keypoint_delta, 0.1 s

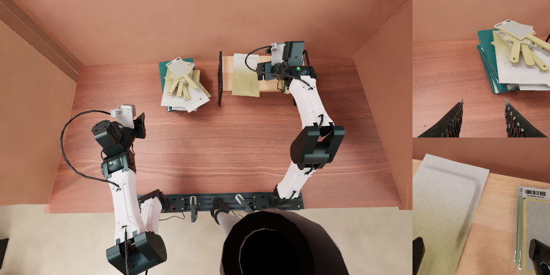R 252 689 541, -17 72 67, 98 2 22, 91. L -276 656 306, 10 44 89, 99 -1 -11, 39. Camera 900, -2 95 31, 100 2 0

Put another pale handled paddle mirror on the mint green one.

R424489482484495491487494513 L500500500505500500496500500
